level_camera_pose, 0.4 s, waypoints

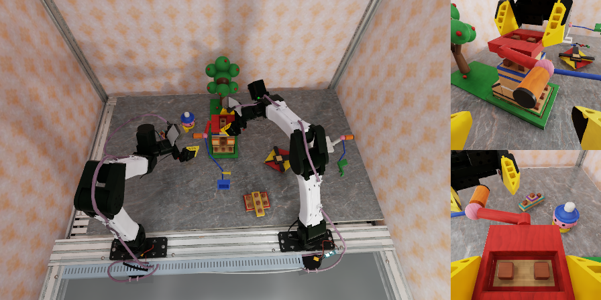R -5 792 616, -88 47 -2, -2 0 100, 78. L -135 816 546, 85 24 48, 49 0 -87, 92. Camera 956, 0 85 52, 100 0 0
R499698404412547498498500600078 L466704386585524548549500413092

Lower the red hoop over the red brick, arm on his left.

R499700404412547498498500600036 L466704386585524547549500413093
